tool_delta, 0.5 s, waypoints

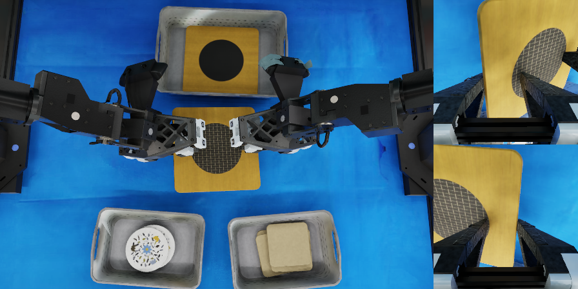R 72 710 154, -41 91 -3, 91 41 6, 34. L -52 699 146, 45 89 3, 89 -45 4, 36. Camera 786, 1 98 21, 100 -1 0

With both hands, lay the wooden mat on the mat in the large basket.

R597493482506503506499 L604513497498498503496
